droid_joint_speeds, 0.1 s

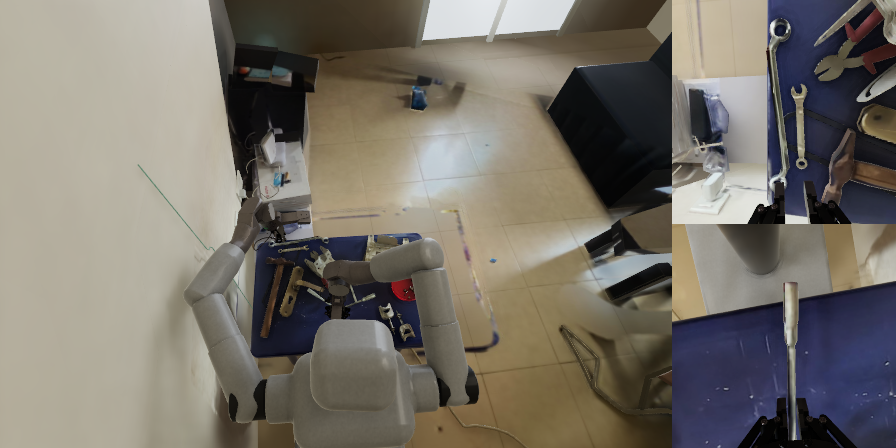R joints 111 -5 -142 -93 32 -16 41, 282 18 61, -20 4 -98, 17 98 1, 9. L joints -92 27 111 -52 -30 20 -62, 604 207 126, 15 -16 -97, -99 -7 -14, 18. Camera -83 26 1348, 51 -2 -86, -6 -100 -2

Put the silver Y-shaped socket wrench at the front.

[-0.56, 0.33, 0.30, 0.15, -0.47, 0.20, 0.24, 1.00, 0.00, 0.00, 0.00, 0.00, 0.00, 0.00, 0.00, 0.75]
